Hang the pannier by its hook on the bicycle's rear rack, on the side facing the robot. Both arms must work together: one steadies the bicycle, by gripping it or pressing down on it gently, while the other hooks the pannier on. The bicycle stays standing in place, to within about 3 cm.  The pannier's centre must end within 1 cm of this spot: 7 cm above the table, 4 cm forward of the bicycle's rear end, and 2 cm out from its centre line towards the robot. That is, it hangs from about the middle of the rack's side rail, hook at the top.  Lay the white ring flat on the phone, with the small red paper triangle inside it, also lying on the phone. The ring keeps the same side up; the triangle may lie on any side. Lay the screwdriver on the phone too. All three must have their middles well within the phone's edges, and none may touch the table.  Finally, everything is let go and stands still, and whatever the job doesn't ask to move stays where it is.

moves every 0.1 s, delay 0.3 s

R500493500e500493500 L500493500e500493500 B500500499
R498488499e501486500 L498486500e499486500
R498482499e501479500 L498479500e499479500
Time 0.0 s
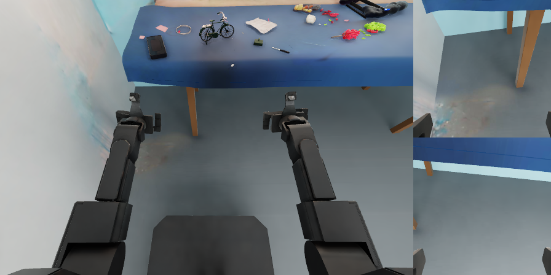C560 R564627353507551586599485501099e572606234 L433629351492554584599513501099e426606234

R499475499e501473500 L499474500e500473500
R499470499e501469500 L499469500e500469500
R499466499e500465500 L500465499e500465500
R499462500e500461500 L500462500e500461499
R499458501e500457500 L499457501e500457500
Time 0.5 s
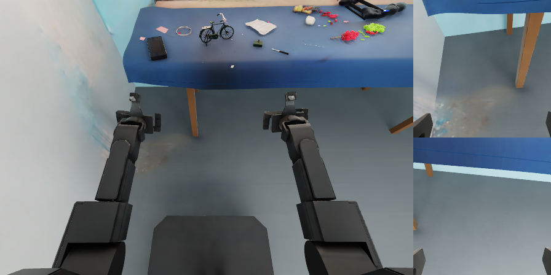C560 R564627353507551586599485501100e572606234 L433629351492555583599513501099e426606234

R500457501e500453500 L499457501e500453499
R501456501e500449500 L498457501e501450499
R500456502e499446500 L498457501e502446499
R499456502e497442500 L498456501e502442499
R499456502e496438499 L498455502e503438499
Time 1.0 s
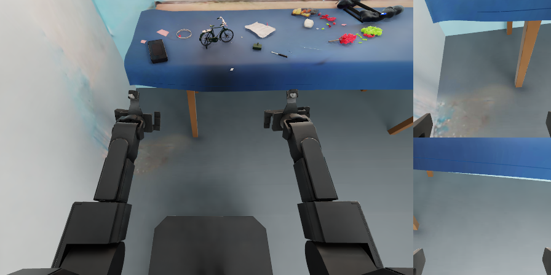C560 R568625352507552585599486501100e577607235 L438627350492556583599512502099e431607234

R499456502e495435498 L498455502e504435499
R499463502e494438498 L499462503e506438498
R499470502e493441497 L498468503e507441498
R499469500e493438497 L498467502e507438498
R500473500e493441497 L498471502e507441498
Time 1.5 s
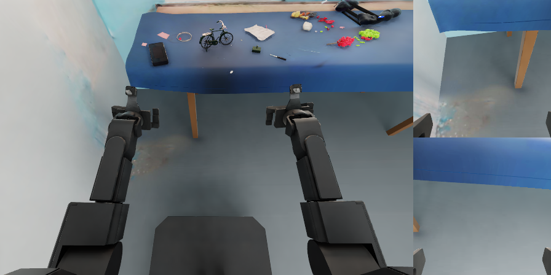C559 R576620354508552585599486500100e584606236 L445623352493556583599512501099e436606237

R499468500e493437497 L498467502e507437498
R500472500e493439497 L498469502e507440498
R499467501e493435497 L498466502e507436498
R500471500e493438497 L498468502e507439498
R499473501e493442497 L498471502e507442498
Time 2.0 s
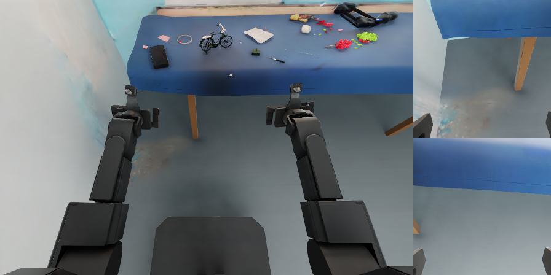C560 R573620354507551586599486501100e583606237 L443623352492555583599512501099e434606236

R500469500e493438497 L498467502e507438498
R500473500e493441496 L498471502e507441498
R500469500e493437497 L498467502e507437498
R500472500e493440497 L498470502e507440498
R500468500e493436497 L498466502e507436498
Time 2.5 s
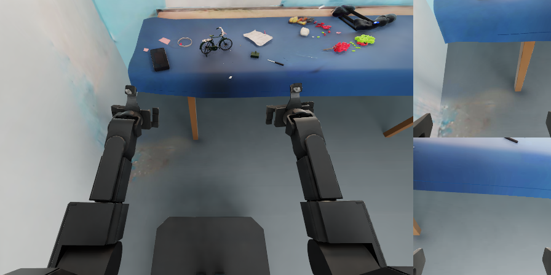C560 R571620352506551586599486501100e581606235 L441622349492555583599512502099e432606233

R500471500e493439497 L498469502e507439498
R500473501e493442497 L498471502e507442498
R500477500e493445497 L498475502e507445497
R500480500e493448497 L498478501e507448498
R500483499e493451497 L498481500e507451498
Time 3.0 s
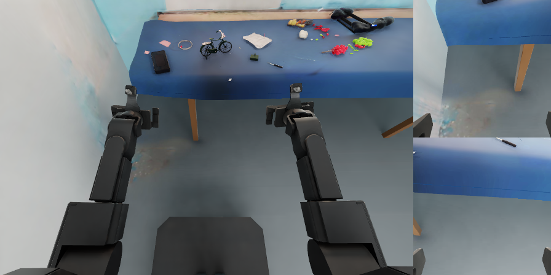C560 R569618353507551586599486501100e579605236 L439621350492555583599512502099e430605234

R500487498e493454497 L498484500e507454498
R500487498e494456497 L499484500e507457498
R500487498e495459498 L499485499e506459498
R499487498e495462498 L500484499e506462498
R498488498e495465498 L500485499e506465499
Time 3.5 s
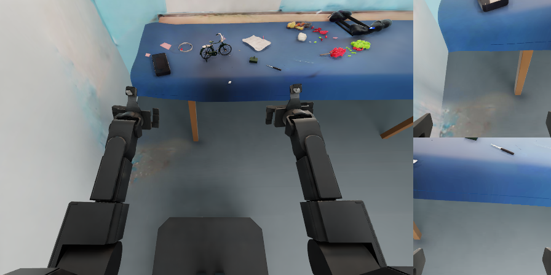C560 R570619353507549587599486500100e579605235 L439623351493554584599512501099e430605234

R497488498e495468498 L501485499e506468499
R497488497e495471498 L501485499e506471499
R498488497e496474498 L502485499e505474499
R498488497e497476498 L501485498e504477499
R498490497e498479498 L501486498e503479499
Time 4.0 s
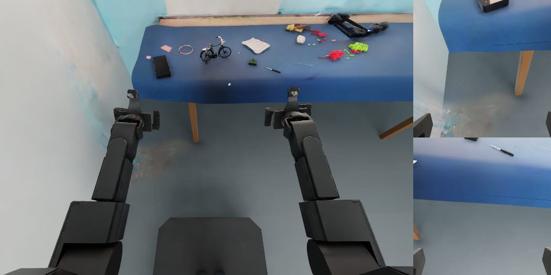C560 R572624353507549587599485500100e581606235 L442627352493553584599513500099e432606235

R498490497e498482498 L501486499e503482499
R498493497e498485498 L501490498e503485499
R498494497e498488498 L501492499e503488499
R498498497 L501495499
R498501497 L502498498
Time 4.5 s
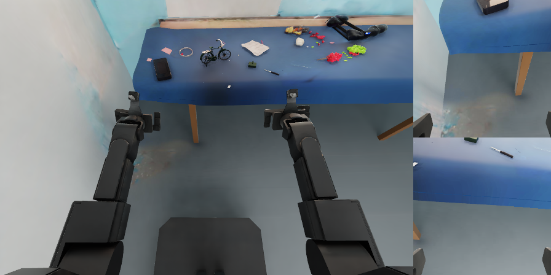C560 R571625354506549587599485501100e580606235 L440628351492554584599513501099e433606233

R498503497 L502500499
R498504497 L502501499
R498504497 L502501499
R498503498 L502501499
R499502498 L502501499
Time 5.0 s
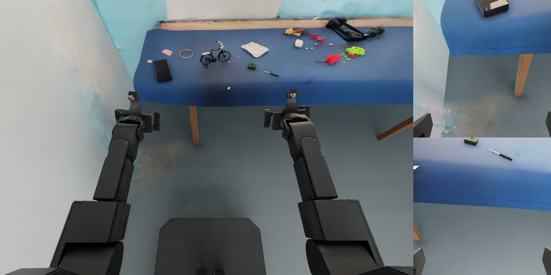C560 R572627354507549587599485500100e580608235 L442630353493554584599513500099e433608236

L501501499
hold
hold
hold
B505501500
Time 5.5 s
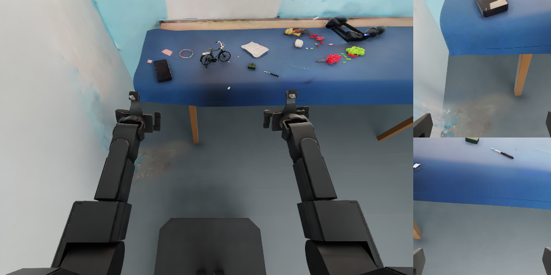C560 R572628353507550586599485500100e580608235 L442630353493554584599513500099e433608236

B510501500
B515502500
B518502500
B520503500
B520503500
B520503500
B520503500
B520503500
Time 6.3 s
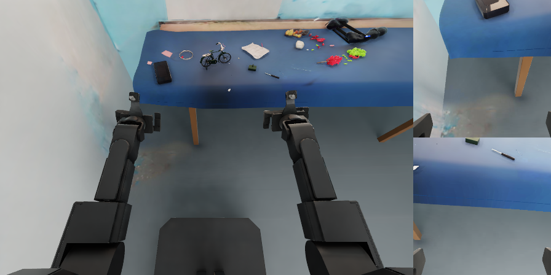C560 R573628355507550586599485500100e581608236 L443631354493554584599513500099e435608237

B520504500
B520504500
B520504500
B520503500
B520503500
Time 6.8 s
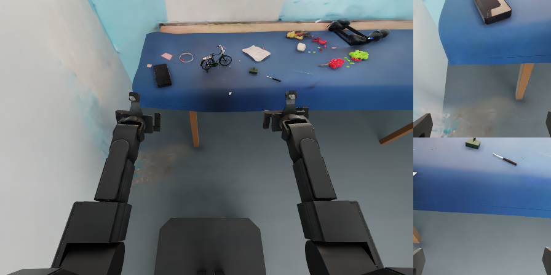C560 R568625354506550586599485502100e578605236 L438628351492554584599513502099e432605234

B520503500
B520503500
B520504500
B520504500
B520504500
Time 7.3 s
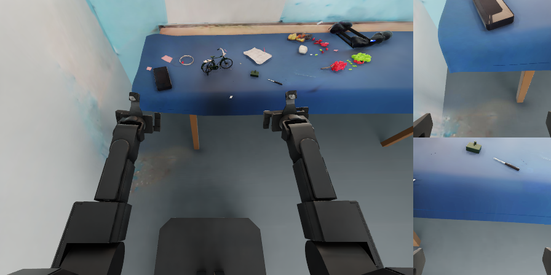C559 R570625355506550586599485502100e579605237 L440628353492554584599513501099e433605235

B520503500
B520503500
B520503500
B520503500
B520503500
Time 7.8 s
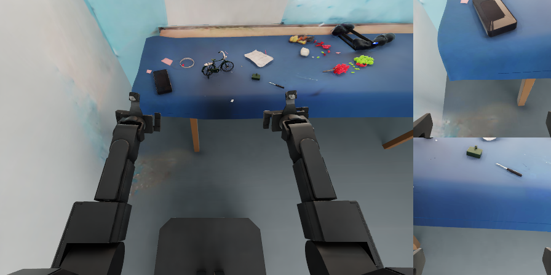C560 R568628353507550586599485501100e577608235 L438631352493554584599513501099e431608234

B520503500
B520503500
B520504500
B520504500
B520504500
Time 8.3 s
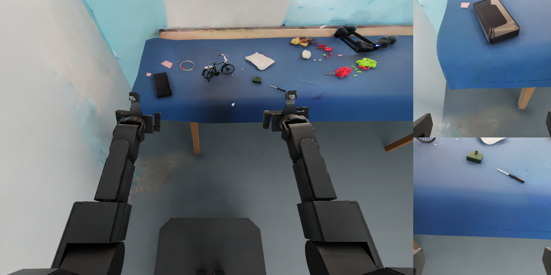C560 R572627355507550586599485501100e580607236 L442630353493554584599513500099e434607236

B521503500
B521503500
B521503500
B520503500
B520504500
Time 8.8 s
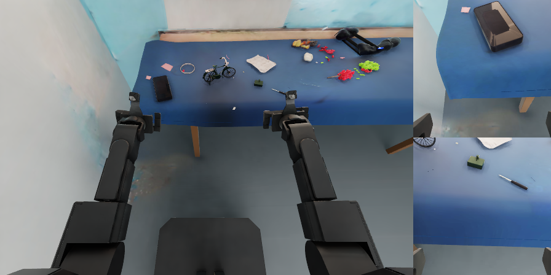C561 R566628352505550586599485503100e577608234 L436631349491554584599513502099e430608232

B520504500
B520504500
B520503500
B520503500
B520503500
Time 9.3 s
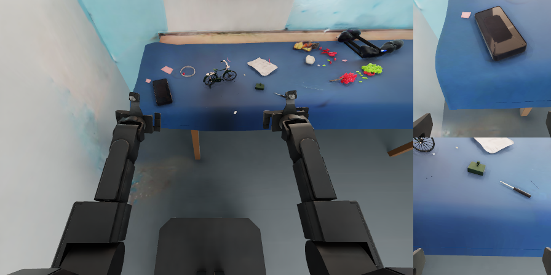C560 R571627354506550586599485502100e580607236 L441630352492554584599513501099e433607235

B520503500
B520503500
B520503500
B520504500
B520504500
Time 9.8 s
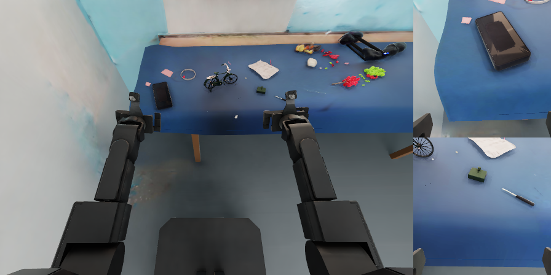C560 R574626355508550586599485500100e581606236 L444628355494554584599513499099e434606238

B520504500
B520503500
B520503500
B520503500
B520503500
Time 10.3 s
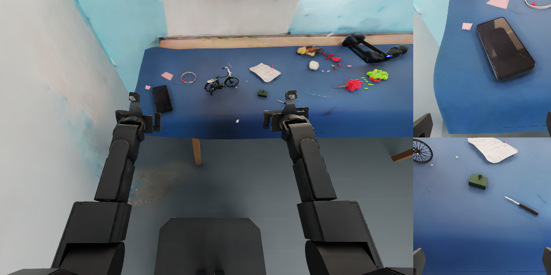C560 R568625353506550586599485501100e577605235 L438628352492554584599513501099e431605235

B520503500
B520503500
B520504500
B520504500
B520504500
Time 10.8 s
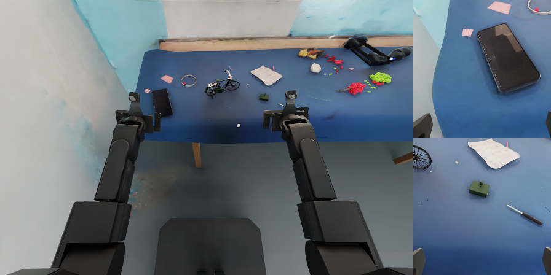C559 R575624354507550586599485501100e584604235 L446627352493554584599513500099e437604235

B520503500
B520503500
B520503500
B520503500
B520504500
